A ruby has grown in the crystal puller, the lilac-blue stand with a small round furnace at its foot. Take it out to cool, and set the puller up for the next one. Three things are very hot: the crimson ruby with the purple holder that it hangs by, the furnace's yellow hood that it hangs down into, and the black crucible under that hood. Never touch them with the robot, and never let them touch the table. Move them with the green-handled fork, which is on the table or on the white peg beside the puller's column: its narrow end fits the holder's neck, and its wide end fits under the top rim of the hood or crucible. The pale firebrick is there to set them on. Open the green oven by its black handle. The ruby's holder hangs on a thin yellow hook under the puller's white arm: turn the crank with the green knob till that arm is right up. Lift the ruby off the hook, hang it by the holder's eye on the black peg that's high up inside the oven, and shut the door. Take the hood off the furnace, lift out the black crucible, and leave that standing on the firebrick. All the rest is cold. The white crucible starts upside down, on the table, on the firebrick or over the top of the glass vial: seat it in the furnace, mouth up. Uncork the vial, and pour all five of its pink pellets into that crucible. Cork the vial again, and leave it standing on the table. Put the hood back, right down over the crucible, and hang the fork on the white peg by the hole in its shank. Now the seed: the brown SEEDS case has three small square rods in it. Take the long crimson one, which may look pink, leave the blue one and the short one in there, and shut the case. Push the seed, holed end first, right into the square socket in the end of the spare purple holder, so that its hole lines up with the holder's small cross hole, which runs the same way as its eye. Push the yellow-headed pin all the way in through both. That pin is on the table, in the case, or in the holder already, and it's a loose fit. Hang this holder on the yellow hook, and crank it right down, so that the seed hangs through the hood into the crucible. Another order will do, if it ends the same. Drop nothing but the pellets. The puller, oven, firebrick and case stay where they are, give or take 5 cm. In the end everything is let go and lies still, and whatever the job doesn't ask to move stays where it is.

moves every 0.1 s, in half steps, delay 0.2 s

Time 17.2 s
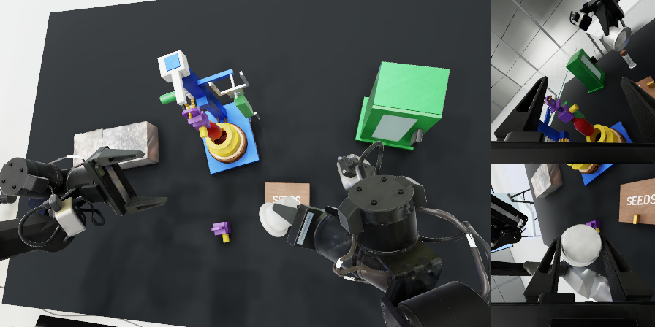C573 R482622256427559535557581484042 L438611265599487502511572432081

R413462498478490554490 L515488452520506497500
R425470496479492546490 L511492470513502498500
R436476496484492539490 L507498479509500499500
R451482495489494530490 L503498491
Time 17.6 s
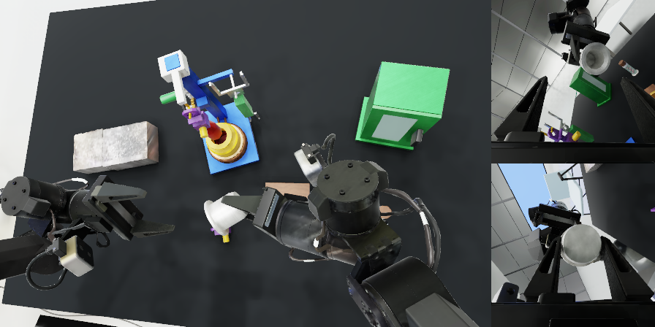C573 R464612257407529524521593470042 L442608254599485494510585448081

R461488496492496523490
R474492495495496513490
R484494496497496508490 L501502504
R492494497 L501502504
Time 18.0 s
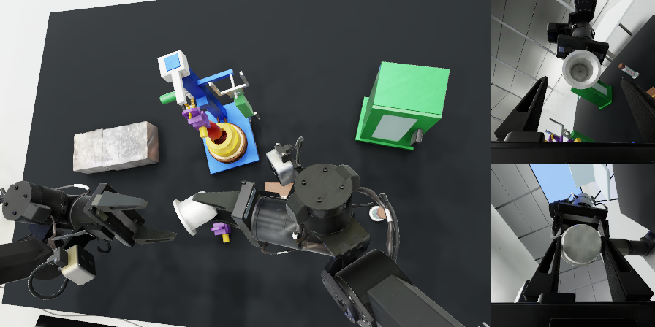C573 R455609257403512520504593463042 L443608251598484492510586450081

R497496497
R499496497
R499496497
R499496497
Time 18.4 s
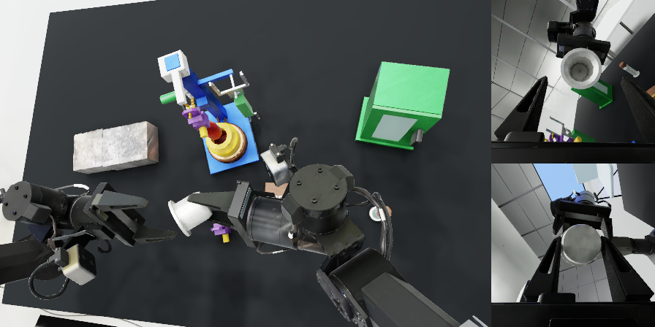C573 R454608256402510519502592462042 L443608252599484493510586450081

R499496497
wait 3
L510500502
L523500502
L530498500
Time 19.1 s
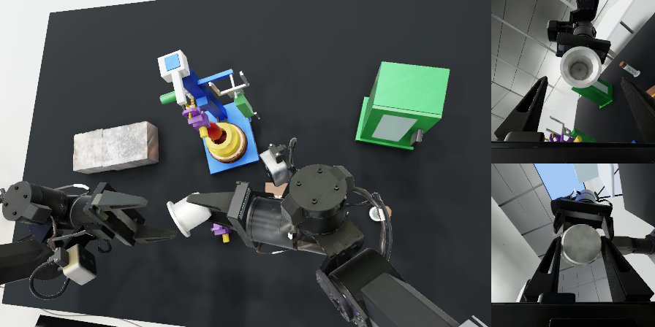C573 R454608256402509518502592462042 L443608252599484494511586450081

L530498500
L526500499
L517502500
L515502501
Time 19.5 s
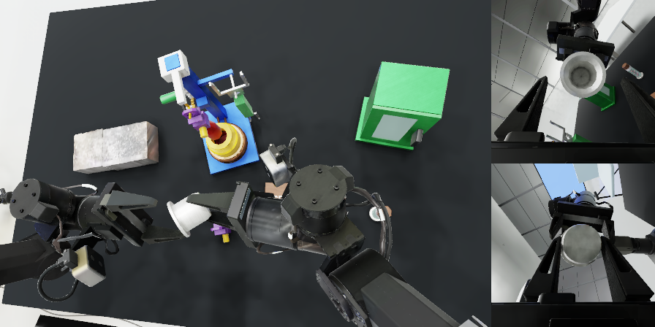C573 R454608256402509518502592462042 L448607252599484494511586451081

L516504502
L517502500
L516504502
L515502501
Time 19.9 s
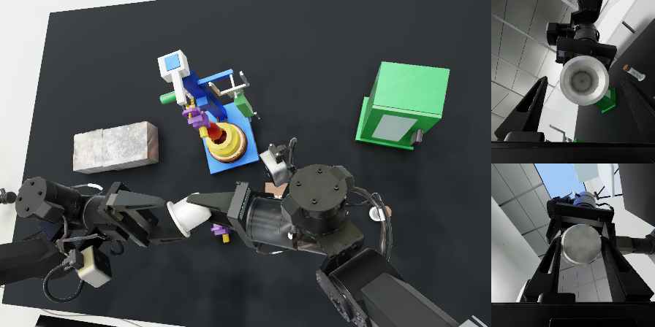C573 R454608256402509518502592462042 L450606252599484494511586451081

L512504502
L508504501
L504506501
L504506501
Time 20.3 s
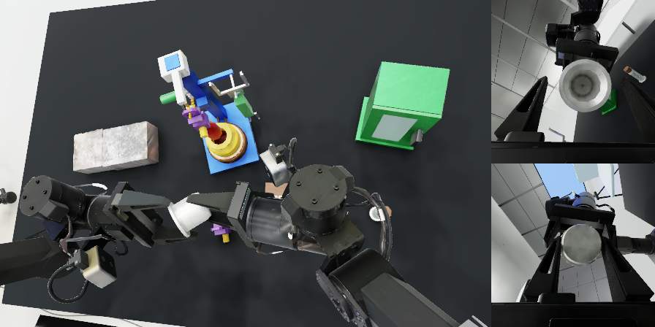C573 R454608256402509518502592462042 L452606252599484494511586451081

L504506501
L502506501
hold
hold
L502500501500500500460
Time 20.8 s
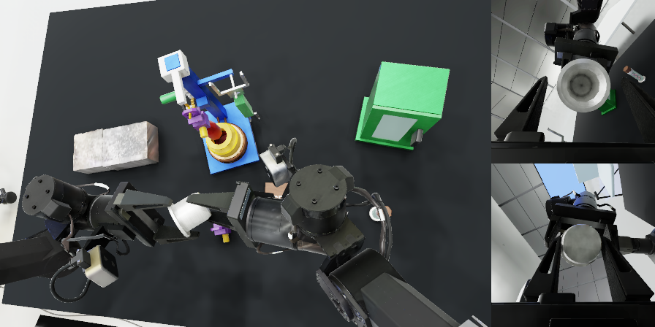C573 R454608256402509518502592462042 L453606252599484494511586450081

L500500500500500500460
L500500500500500500460
L500502500499500502460
L500500500499500502460
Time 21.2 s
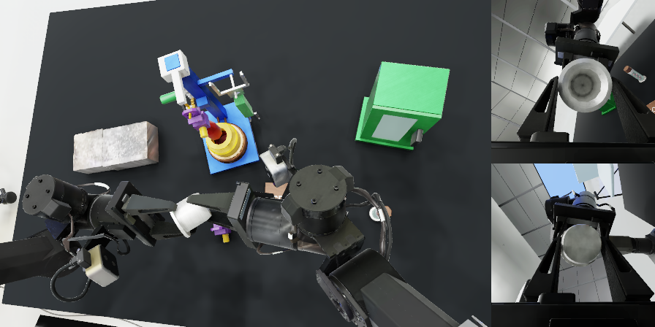C573 R454608256402510518502592462042 L453606252599484494511586450056

L501502498499500502460
hold
hold
hold
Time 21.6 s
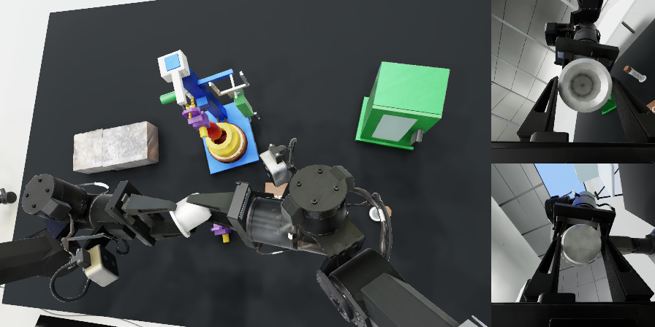C573 R454608256402509518502593462042 L453606252599484494511586451056

hold
R500500500500500500516
R500500500500500500516
R500500500500500500513
L497494501
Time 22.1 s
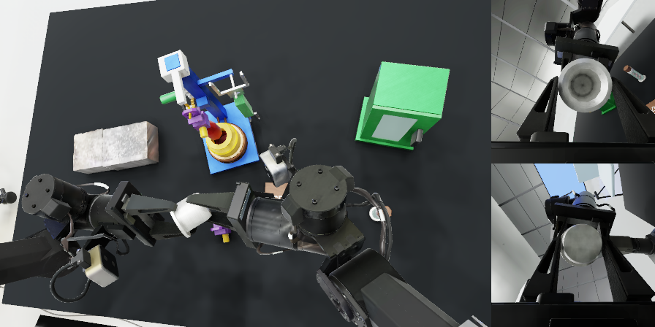C573 R454608256402509518502592462048 L453607252599485494510586450056

L497494501
L499496502
hold
R506498502
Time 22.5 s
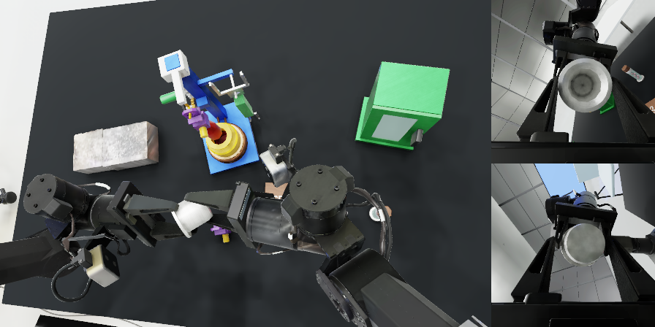C573 R454608256402509518502592462056 L453607252599485494510586450056

R510496502
R522498497
R534496495
R538496495
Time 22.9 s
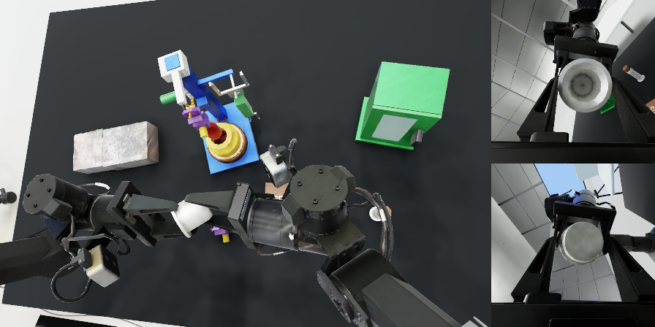C573 R455608255402509517502592462056 L453607252599485494510586450056

R538496495
R529498498 L490504498496498501490
R519500500 L482508496492494504490
R511502500 L467534497476482513490
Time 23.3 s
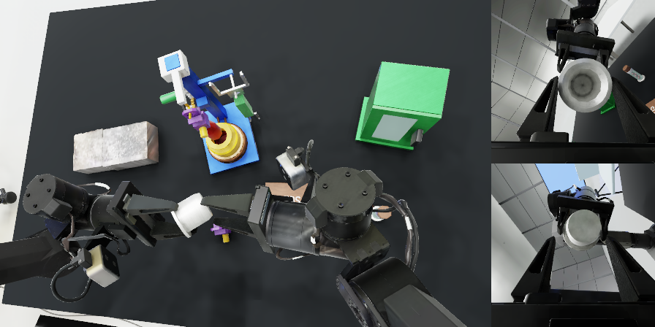C573 R461607254402509517501592462056 L453607252599485494510586450056

R506502500 L456546497466474517490
R504502501 L448564498458470523490
L445572504453466525490
L450576509450466527490
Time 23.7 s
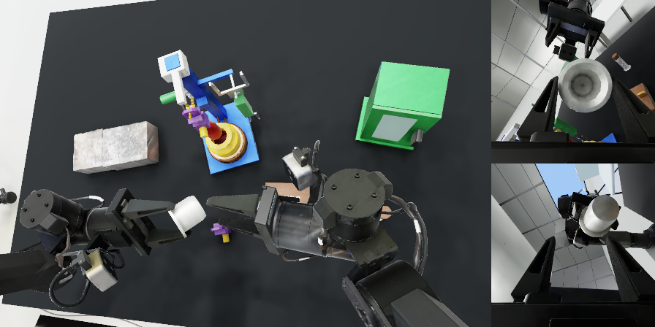C573 R462607254402509518501592462056 L447615252599495510510576436056

L454574511450466527490
L458574517452466527490
L460570522453466525490
L465574526450466527490
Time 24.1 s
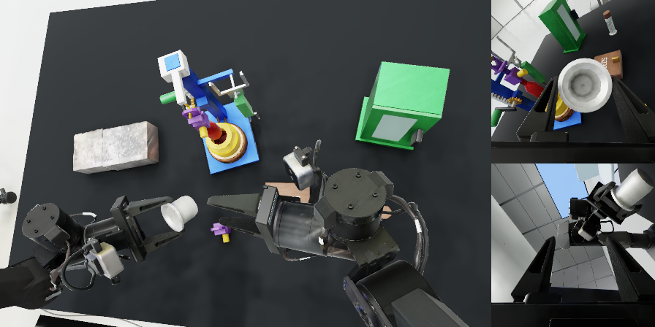C573 R463607254402509518501592462056 L438632254592523531517550415056

L471576528450466527490
L476572532454466526490
L480574533455468524490
L487566531460474522490
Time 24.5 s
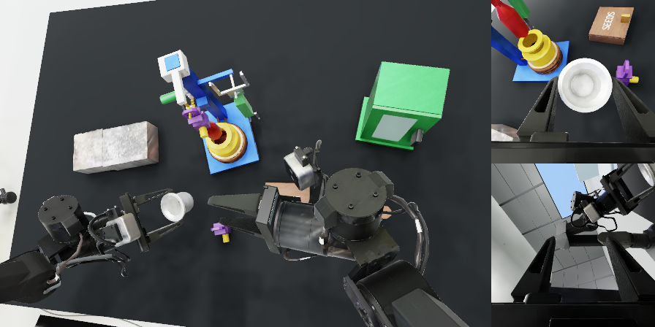C573 R463607254402509518501592462056 L431647260576552540533523408056

L491558531465478519490
L499544527474484514490
L501534522481488510490
L501522515487492506490
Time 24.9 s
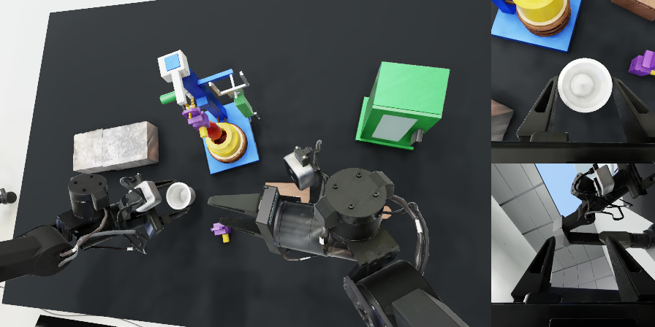C573 R463607254402509518501592462056 L428659265560572536547505412056

L501516509492496504490
L501508504
L499506502
L498502499
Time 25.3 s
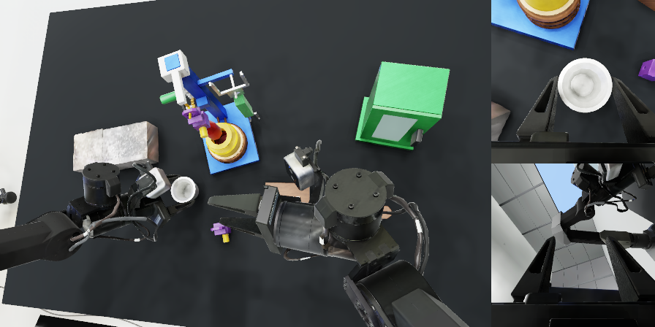C573 R463607254402509518501592462056 L428662268555576534551501414056

hold
hold
L498510499
L500516500
L499514497498500499490
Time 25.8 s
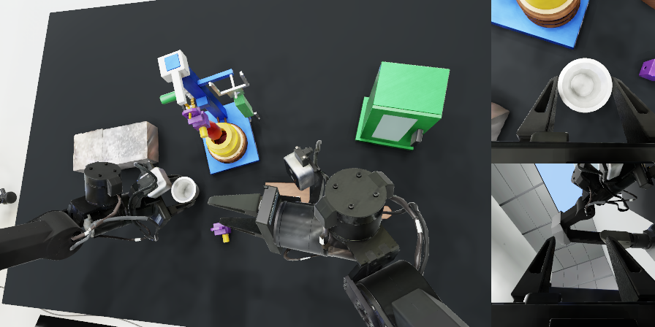C573 R463607254402509518501592462056 L428663268555577533551500414056

L499514497
L498514499
L498518499501498498490
L499514497
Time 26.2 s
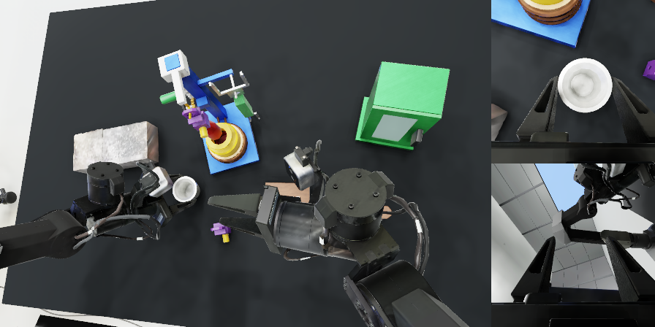C573 R463607254402509518501592462056 L428665269555577534552500414056

L499512497
L501510498
L499508497
L499506497
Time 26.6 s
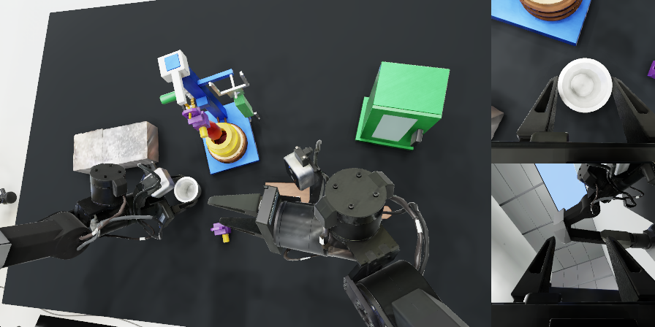C573 R463607254402509518501592462056 L428667269555576534553500415056

L499504497
L499504497
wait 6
R522488491 L498502499497500501522
R545478480 L500502500498500499522
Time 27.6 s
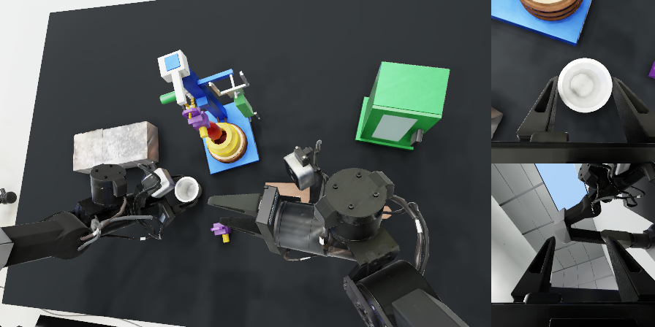C573 R463607254402509518501592462056 L428667269556576535553500415056

R561468478 L497496497500500500518
R566466477 L496488499
R548476485 L496486499
R540478489 L491472497
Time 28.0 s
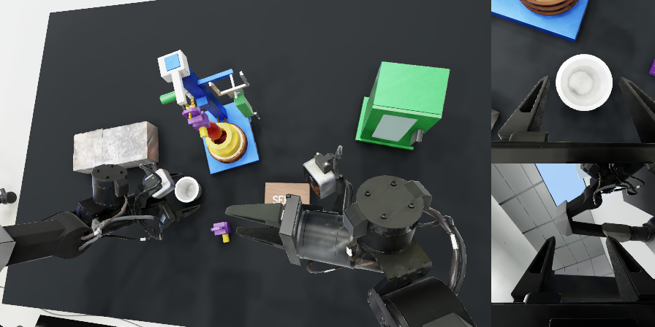C573 R471603250402509516502592461056 L427668268555577533552499415076

R541478487503502499500 L482460491
R535480491 L501448496507502492500
R527482495 L523442502512502485500
R514490497 L551460501512502483500
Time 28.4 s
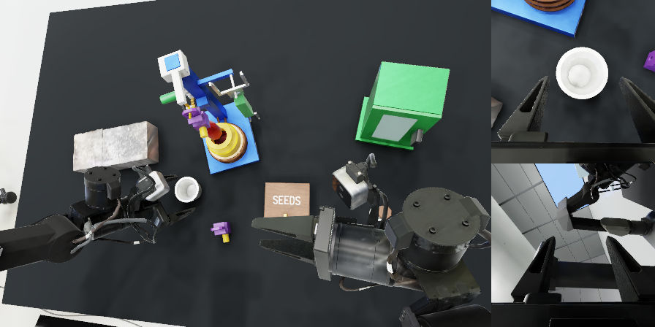C573 R479600247402509517502592461056 L425665267555577533553499415076

R506496500 L572472501511502483500
R502496501 L580484497508504484500
L580496491507506488500
L582496491507504488500
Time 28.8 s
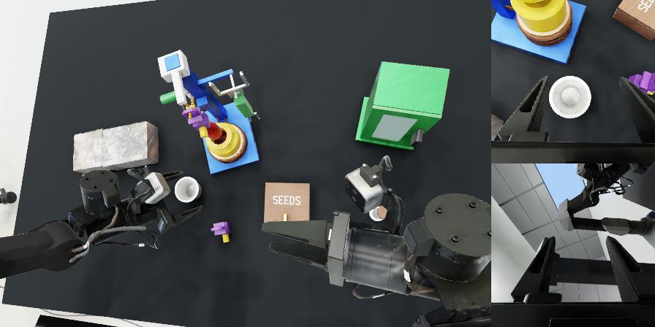C573 R482598246402510518502592461056 L435658267563568538552500415076

L583498488507504488500
L561498490505504491500
L560500488503504491500
L569498491506502489500
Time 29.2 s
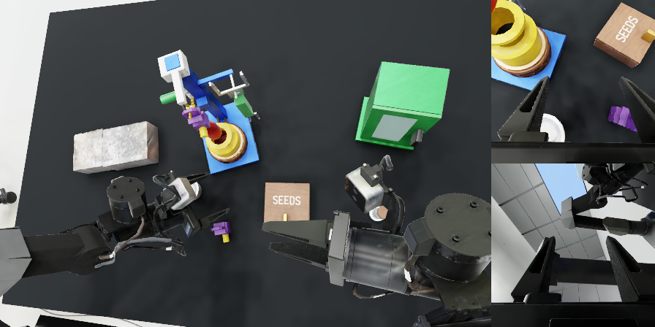C573 R482598246402510518502592462056 L449658265568561540550500414076

L581498487506504489500
L562502486503504492500
L562502488503504491500
L570500489506502489500
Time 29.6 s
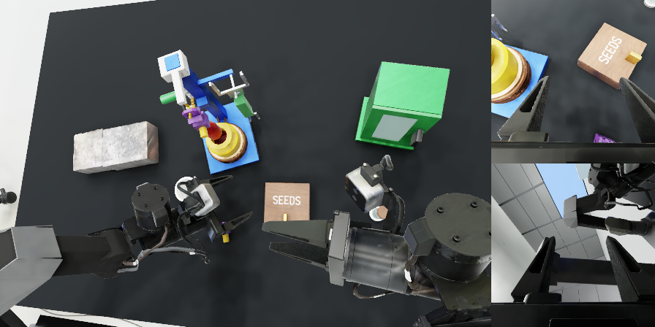C573 R482598246402509518502592462056 L461659264572556541549500413076

L580502484506502489500
L559502483503504492500
L559504483503504492500
L569500487505502491500
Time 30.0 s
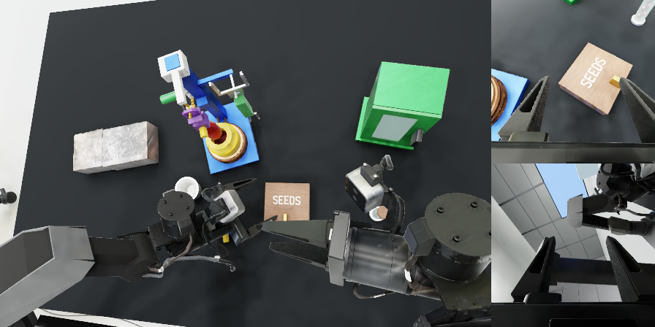C573 R482598246402509518502592462056 L473660262575551542548500412076

L581502482505502491500
L559504483502502494500
L559504483503502492500
L569502485503502491500
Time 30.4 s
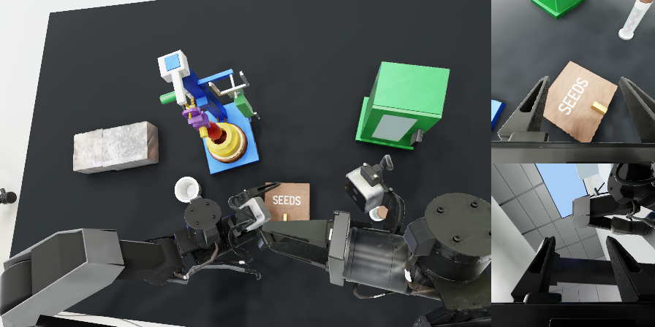C573 R482598246402509518502592462056 L485661260578547542548500412076

L581504481503504491500
L555506484502504494500
L554508481502502494500
L562506482504502495500
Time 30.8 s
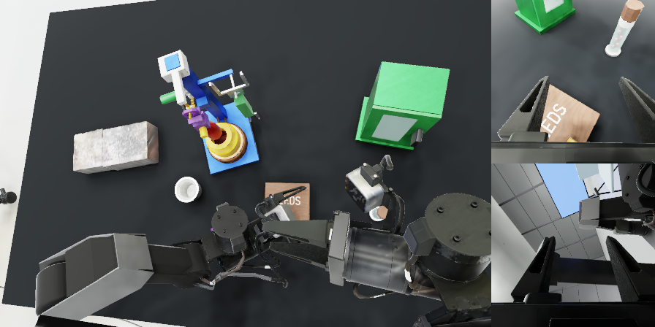C573 R482598246402509518502592462056 L497661257581541543547500412076

L568506478504504495500
L557510478
L547508483501502496500
L539504486
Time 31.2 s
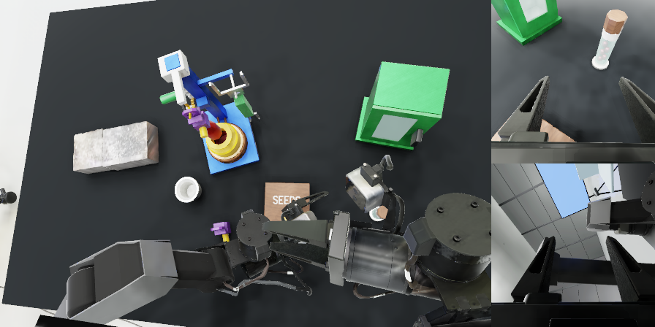C573 R482598246402509518502592462056 L507663255582538543546500411076

L529502489503502497500
L525498490
L522496493
L520496492
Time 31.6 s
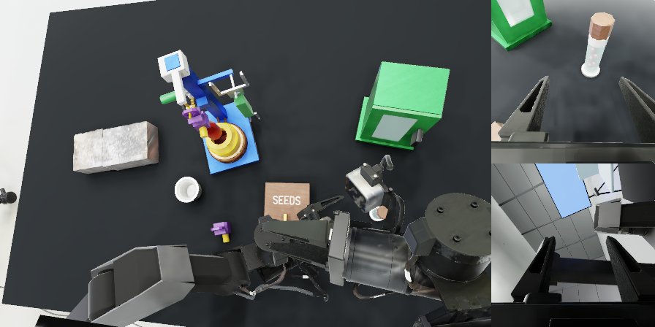C573 R482598246402509518502592462056 L513665253583537543546500411076

L518496492
L515496493
L515496493
L517496495501500496500
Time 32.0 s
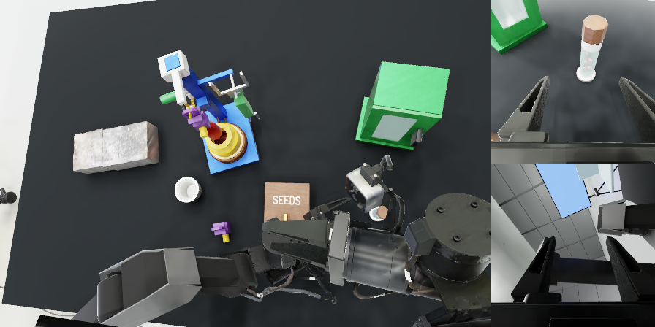C573 R482598246402509518502592462056 L516666252583536543546500411076

L513494494
L506494496
L505490498
L504488499
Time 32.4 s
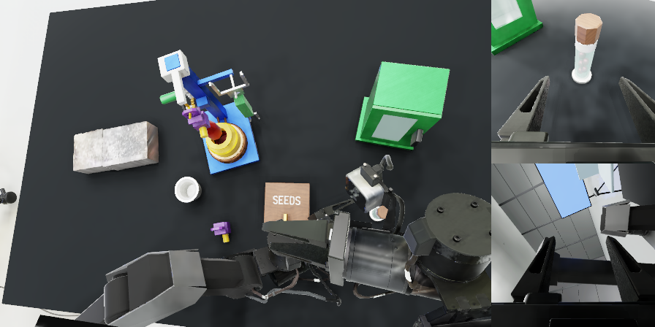C573 R482598246402509518502592462056 L518667251583536542545500411077

L504488499
L503488499
L502490501
L502492501
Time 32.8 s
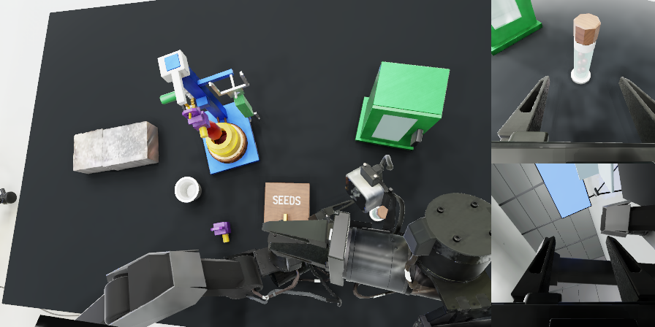C573 R482598246402509518502592462056 L519666251583536542545500411077

L500496500
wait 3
L509500505500502500471
L517504511500502500471
L522510514500500500484
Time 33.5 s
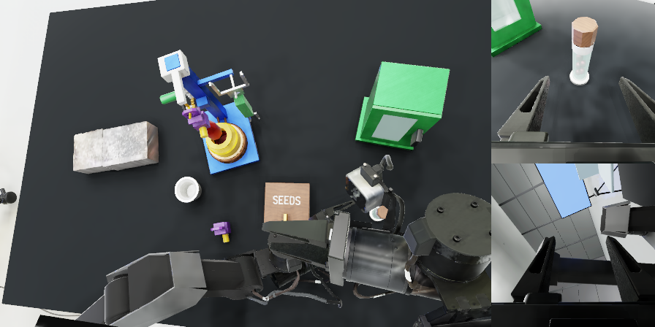C573 R482598246402509518502592462056 L519666251583535542545500411070

L523524508
L519528505
L511524504
L509520505
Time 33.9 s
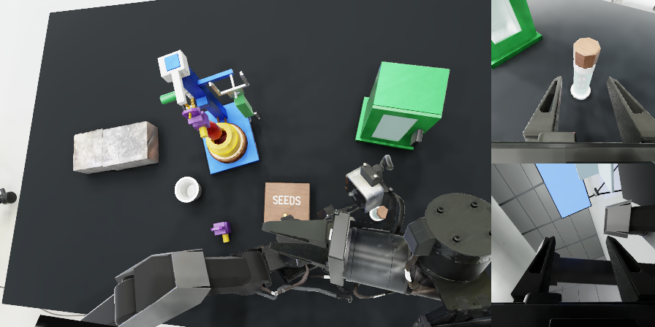C573 R482598246402509518502592462056 L523664253584534543545500411048

L511518506
L511518506
L509520505
L505520504
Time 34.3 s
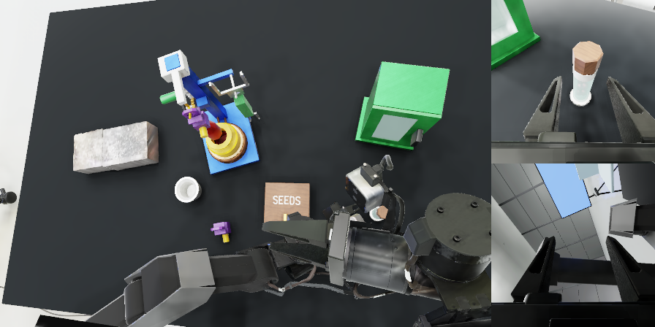C573 R482598246402509518502592462056 L526665255584534543545500411048

L505518504
L501516503
L500514500
L498514499
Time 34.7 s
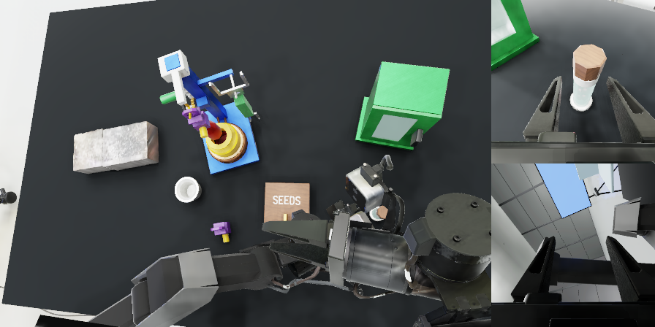C573 R482598246402509518502592462056 L527666255584534543545500411048

L498512499
L498512499
L498512499
L498510499
L498506499
hold
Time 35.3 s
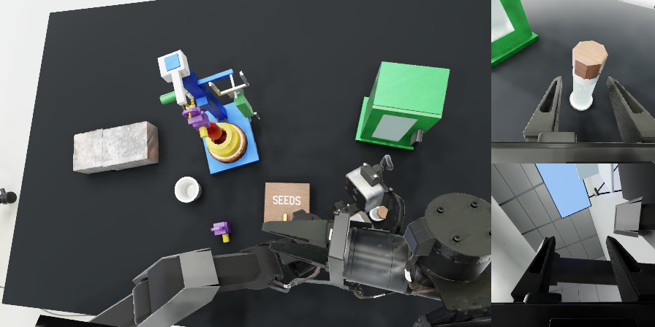C573 R482598246402509518502592462056 L527667255584535542545500411048

hold
L499500502501500498460
L499500502501500498460
L500500500500500500467
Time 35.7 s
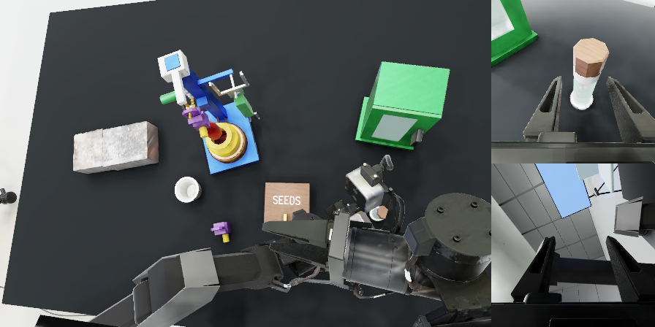C573 R482598246402509518502592462056 L527668255584535542545500411041

L500500500500500500479
L500498500500500500479
L500500500500500500479
hold
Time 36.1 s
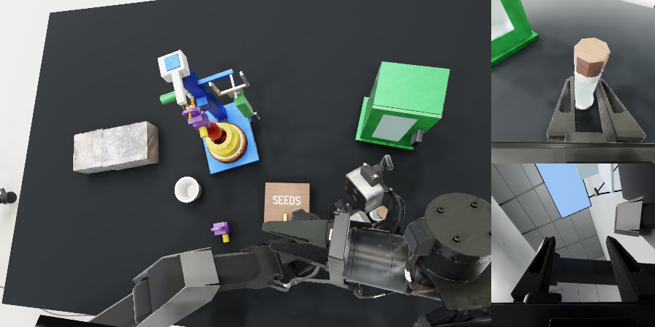C573 R482598246402509518502592462056 L527668256584534542545500411022

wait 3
R500500500500500500492 L499482502
R500500500500500500492 L497466501
R500500500499500502495 L486454497496498501490
L477442494494498498490
L456442480487502500490
L434448472482504502490
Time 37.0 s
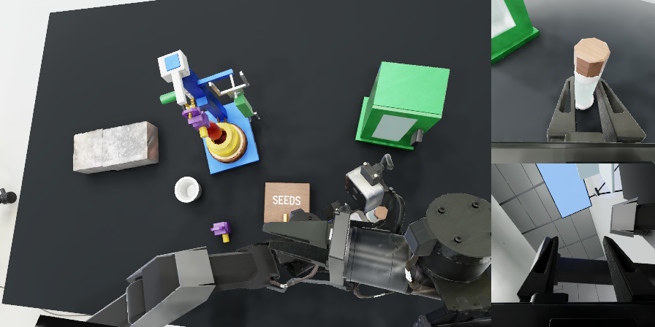C573 R482597247402509518501593463049 L525666255583538541545499411022

L412456466476504506490
L401456462474504508490
R503504499 L403456463471504509490
R505508498501500498500 L406458466469502510490
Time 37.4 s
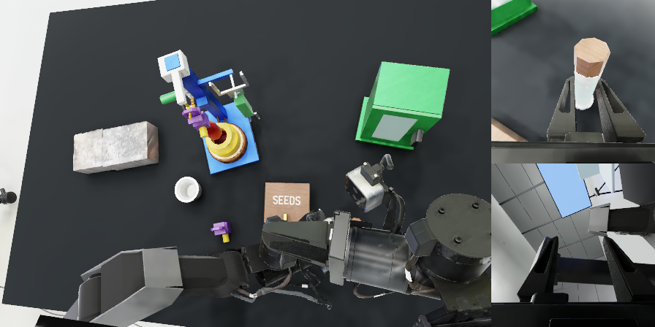C573 R482598246402509518501593463049 L511663247581549532543488410022

R522518491508504490500 L418460473468502512490
R537524486516506486500 L432462477469504510490
R551532482519510482500 L449464488474502508490
R560540481523510478500 L460468494478500507490
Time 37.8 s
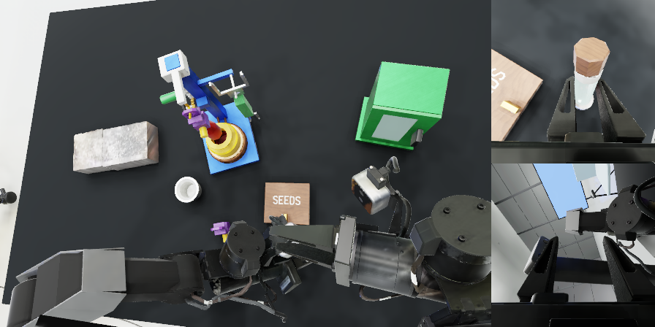C573 R485600245403512519505594467049 L494660238576564515542471414022

R555540484518510479500 L475476497483502505490
R548536492514510479500 L487480502491500501490
R539534493516506478500 L495484507
R536538494514506478500 L499488504
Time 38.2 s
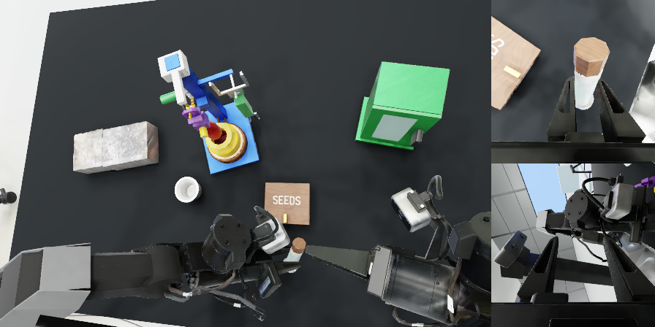C573 R495608241406522526518597483049 L486657235572570504542461418022

R531550492519504471500 L499490502
R524560492524502462500 L499490502
R508564490528496457500 L501490503
R491562490531492456500 L501492503
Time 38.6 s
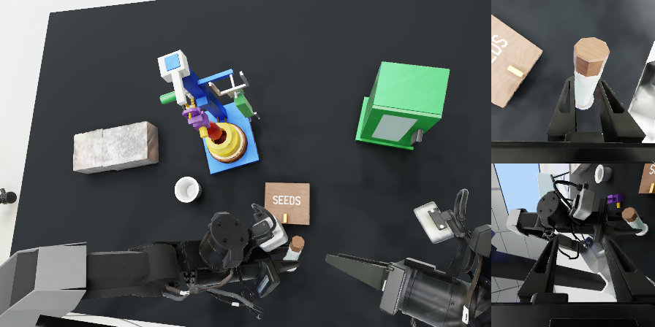C573 R502617239412536533537593498049 L486656235572569504542461418022

R471554492530486460500 L499494502
R458550493527482461500 L499496502
R452542497523478466500
R448538498519478471500
